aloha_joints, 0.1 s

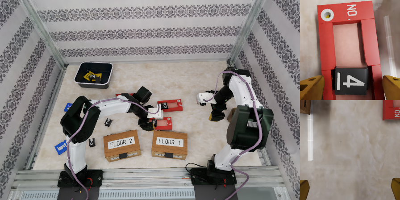R joints -11 95 78 -78 -18 -105, 279 -307 134, -1 32 -95, 100 6 0, 88. L joints -43 114 74 -30 25 48, 273 -37 30, -5 -52 -86, -100 9 1, 62. Camera -167 -41 893, 56 2 -83, -1 -100 -3
[-0.750, 1.998, 1.297, -0.519, 0.445, 0.844, 0.67, -0.192, 1.650, 1.361, -1.363, -0.322, -1.831, 0.94]

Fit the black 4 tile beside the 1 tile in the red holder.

[-0.751, 1.997, 1.301, -0.518, 0.447, 0.843, 0.67, -0.192, 1.650, 1.361, -1.363, -0.322, -1.831, 0.94]
